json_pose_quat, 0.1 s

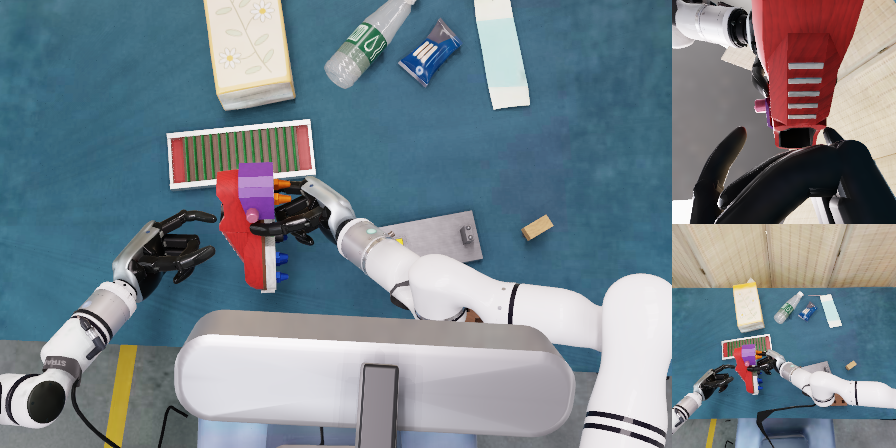R 393 119 201, 4 98 20, 74 11 -67, 57, tips -27 94 124, -41 139 140, -43 79 92, -54 79 74, -68 84 61. L 361 186 198, 51 -77 39, 73 14 -67, 63, tips 36 82 129, 53 139 138, 49 78 87, 63 78 74, 72 83 55. Camera 209 1 1117, 19 1 -98, 3 -100 0
{"right": {"position": [0.393, 0.119, 0.201], "rotation": [0.704, -0.584, -0.241, -0.324], "gripper": 0.057, "thumb": [-0.027, 0.094, 0.124], "index": [-0.041, 0.139, 0.140], "middle": [-0.043, 0.079, 0.092], "ring": [-0.054, 0.079, 0.074], "little": [-0.068, 0.084, 0.061]}, "left": {"position": [0.361, 0.186, 0.198], "rotation": [0.520, 0.046, 0.550, -0.652], "gripper": 0.063, "thumb": [0.036, 0.082, 0.129], "index": [0.053, 0.139, 0.138], "middle": [0.049, 0.078, 0.087], "ring": [0.063, 0.078, 0.074], "little": [0.072, 0.083, 0.055]}}

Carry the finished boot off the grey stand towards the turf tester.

{"right": {"position": [0.389, 0.124, 0.204], "rotation": [0.712, -0.578, -0.237, -0.320], "gripper": 0.033}, "left": {"rotation": [0.520, 0.046, 0.549, -0.653], "gripper": 0.070, "index": [0.053, 0.138, 0.138]}}
